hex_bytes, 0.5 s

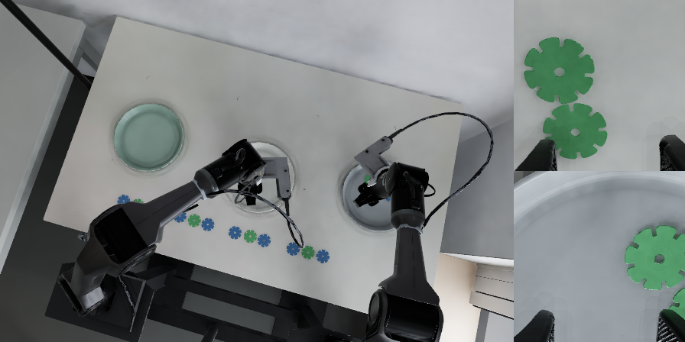R 272 937 106, -2 100 -2, 82 2 57, 43. L -29 936 135, 1 100 -1, 9 -1 -100, 43. Camera 986, -1 99 16, 100 1 0

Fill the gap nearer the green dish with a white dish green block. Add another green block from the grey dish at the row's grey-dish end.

8438AC80F8058028388A88717A28158087F274F8AC
